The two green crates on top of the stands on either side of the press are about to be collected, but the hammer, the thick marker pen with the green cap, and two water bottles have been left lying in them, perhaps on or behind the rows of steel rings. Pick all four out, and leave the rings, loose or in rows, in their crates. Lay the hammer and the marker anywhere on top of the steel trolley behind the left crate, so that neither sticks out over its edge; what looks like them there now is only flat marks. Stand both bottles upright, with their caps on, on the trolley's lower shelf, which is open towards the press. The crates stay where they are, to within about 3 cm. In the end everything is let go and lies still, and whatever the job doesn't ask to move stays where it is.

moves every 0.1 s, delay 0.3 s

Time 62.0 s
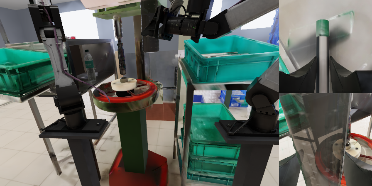C520 R505489404424481562561511579067 L350481475435544562571505571022

R492513499 L502507504499502498490
R492513499501501499490 L502506504499502498490
R492510499502500499490 L502506504499502498490
R493508500 L502505503
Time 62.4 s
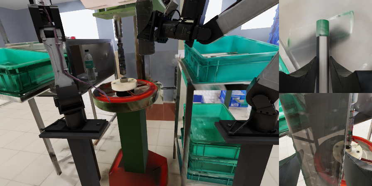C520 R500492404423479560560507580067 L350481475435544562571505571022

R494508499502500500490 L502504503
R496505498 L502503503
R498504497 L502503503
R499505496 L502503503
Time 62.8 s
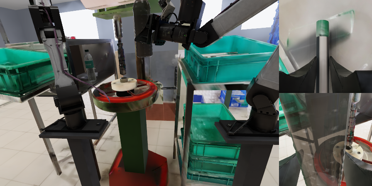C520 R498493405422479559559505580067 L350482475435545562571505571022

R499505496 L502502502
R500507498 L502502502
R500507499 L502502502
R500507499 L502502502
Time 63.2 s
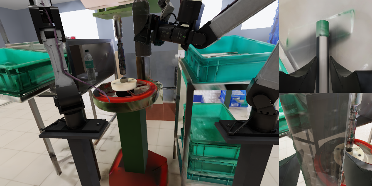C520 R497493405422477558559505581067 L350482475435545561571505571022

R501507499 L502502502
R501507498 L502502502
R501506498 L502502502
R501506499 L502502502
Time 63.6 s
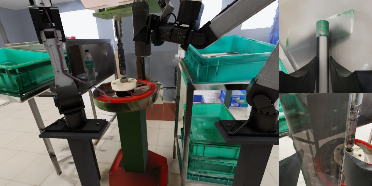C520 R497493404422477558559505581067 L350482476435545562571505570022

R501506498 L502502502
R501506498 L502502502
R501506498 L502502502
R501506498 L502502502
R501507498 L502502502
R501506499 L502502502
R502507501 L502502502
R502507501 L502502502
R502507501 L502502502
R502507501 L502502502
R502507501 L502502502
R502507501 L502502502
R502507501 L502502502
R502505501 L502502502
R501502501 L502502502
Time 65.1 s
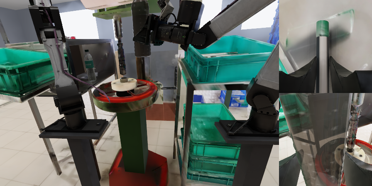C520 R497493404422477557558504581067 L350482476435545562571505570022

L502502501
L502502501
L501502501500501499529
L501502501500501499529
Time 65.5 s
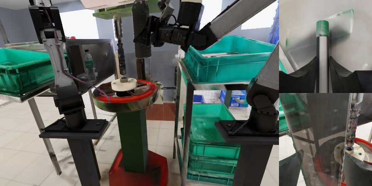C520 R497494404422477558559505581067 L350482476436545562571505570022

L500500500501501500522
L500494498
L500494496
L501495494
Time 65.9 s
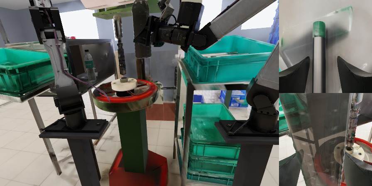C520 R497494404422477559559505581067 L350484477437546563572504569049

L501494495
L505477490504499503500
L509460485508499506500
L518440476512501509500
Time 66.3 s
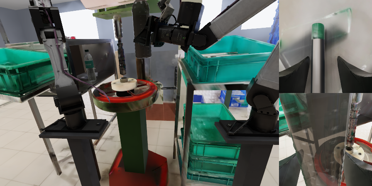C520 R497494404422477559559505580067 L350484477437546563572504569049

L527420466516504511500
L524424468516503510500
L528434466515507508500
L531453467511511505500
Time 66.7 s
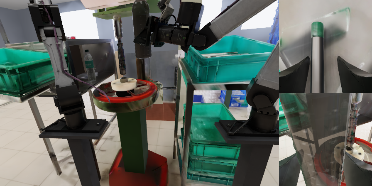C520 R497494404422478559559505580067 L353480475438542566573502568049

L535465467509514503500
L538469466510517503537
L539471463511518504537
L536473464510517504522
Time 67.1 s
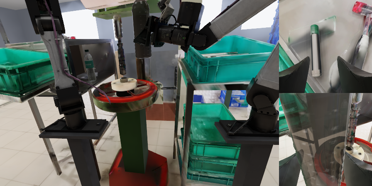C520 R497494404422478559559505580067 L362468469442534574578497562049

L538478467509517503500
L539483469509518503500
L536487470509517503500
L538487469509517503500
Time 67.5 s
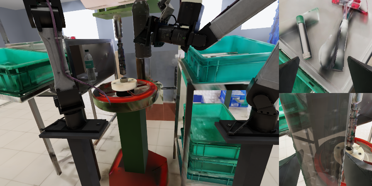C520 R497494404422478559559505580067 L373466462457529586588491547086

L541488469510518503500
L540488470510517503500
L541489470510517503500
L542491470510517503500
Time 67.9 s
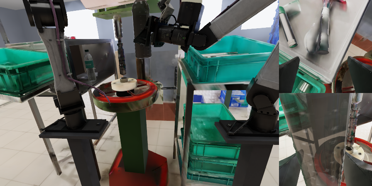C520 R497494404422478559559505580067 L385468456474525593594486530086

L541492471509517502500
L542492472509517502500
L543493473510517502500
L542495473509516501500
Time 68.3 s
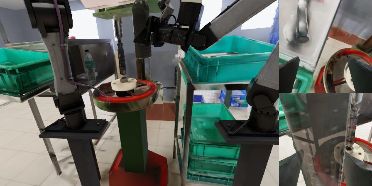C520 R497494404422478559559505580067 L397469449492520598598483512086

L543495472509516501500
L543495473509517501500
L542496474509516501500
L543497474509517500500
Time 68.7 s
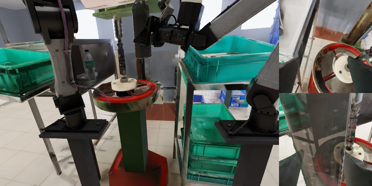C520 R497494404422478559559505580067 L412472443512513598598481490086

L544498473509517500500
L544498474508516500500
L546498474508517500500
L545499473508517500500
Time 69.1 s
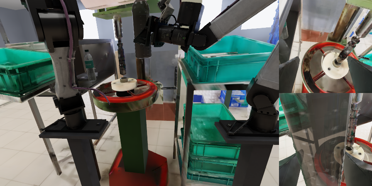C520 R497494404422478559559505580067 L423473437528505596594480473086

L541500475507516499500
L541500474506516499500
L542500473507517499500
L537500475507515499500
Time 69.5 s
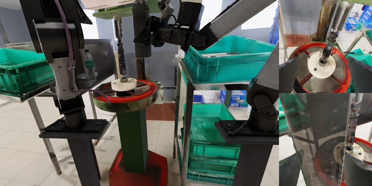C520 R497494404422478559559505580067 L436474431544499590588481457086

L537501474506515499500
L538501472507516499500
L533500474507514499500
L533500474507514499500
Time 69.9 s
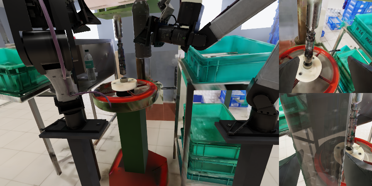C520 R497494404422478559559505580067 L449476425560493579578483439086

L534501473507516498500
L529500476508513498500
L528501475508513497500
L529501474508514497500
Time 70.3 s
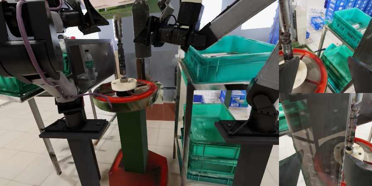C520 R497494404422478559559505580067 L464478417577488562561487422086

L524499478507511497500
L520497482507509497500
L517496485508507496500
L516496487508506496500
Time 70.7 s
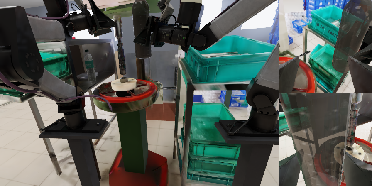C520 R497494404422478559559505580067 L474480410587485546545489411086

L512497491506503496500
L508496495505501496500
L506495497506500497500
L505495497505499497500
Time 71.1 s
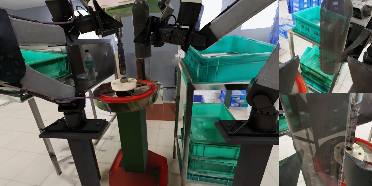C520 R497494404422478559559505580067 L482482404593481531530492405086

L505495497505499497500
L504494497506499497500
L504494498507499497500
L503495499507499497500
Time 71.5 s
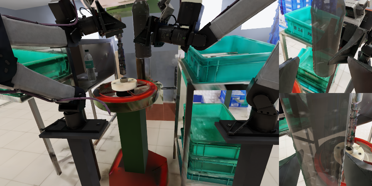C520 R497494404422478559559505580067 L485482402594480526525492404086

L501495500506497497500
L499494501505496497500
L497492501505496497500
L497493501505495497500
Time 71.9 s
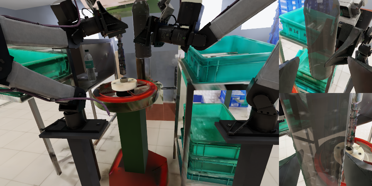C520 R497494404422478559559505580067 L487483401595479522521493403086

L497493501505496497500
L497493501505496497500
L497493501505496498500
L497493501504496498500
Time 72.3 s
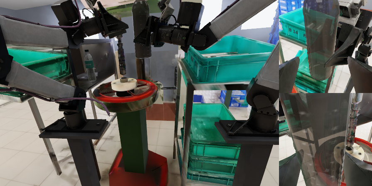C520 R497494404422478559559505580067 L488483401595479522521493403086

L497493501505496498500
L497492501505496498500
L497492501505496498500
L497492501505496498500
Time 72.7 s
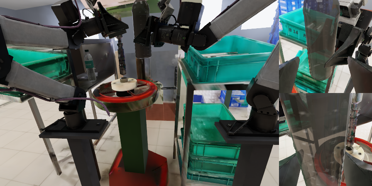C520 R497494404422478559559505580067 L488483401595479522521494403086

L497492501505496498500
L497492501505496497500
L497492500505496498500
L497494499504497498500
L498495499503498498500
L498495499503498498500
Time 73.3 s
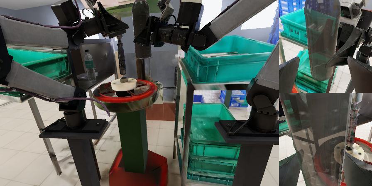C520 R497494404422478559559505580067 L487482401595478523523494403086

L498496499503498499500
L498496499502498499500
L498496499502498499500
L498496499503498499500
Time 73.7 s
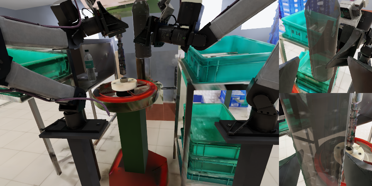C520 R497494404422478559559505580067 L487482401594477524523496403086

L498495499503498498500
L498495499503498498500
L498495499503498499500
L498496498
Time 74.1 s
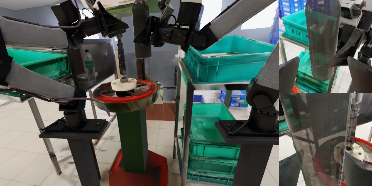C520 R497494404422478559559505580067 L487482401594478524524495403086

L498496498502499499500
L498495498503499498500
L498495498503499498500
L498496499
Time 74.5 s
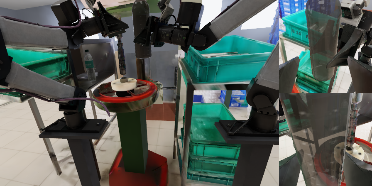C520 R497494404422478559559505580067 L487482402594478524524495403086

L499498499
L499498499
L499498499
L508494503501499497500
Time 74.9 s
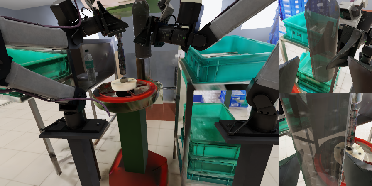C520 R497494404422478559559505580067 L487481401594477524524498403086

L517489506501499494500
L525485510502497493500
L524481513504495492500
L519476513506493492500
L515475512507493493500
